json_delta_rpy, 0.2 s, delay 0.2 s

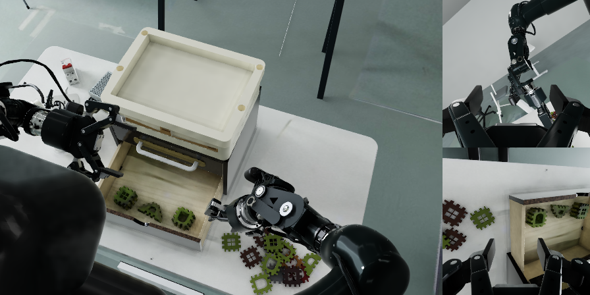R 334 -118 159, 5 41 -91, 0 91 41, 61. L 299 55 455, -2 -100 1, -82 1 -57, 88. Camera 7 -235 1115, 47 17 -86, 35 -94 0

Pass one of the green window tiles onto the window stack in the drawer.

{"right": {"position": {"x": 1.5, "y": -3.6, "z": -15.4}, "rotation": {"roll": -3.9, "pitch": 3.5, "yaw": -10.5}}}
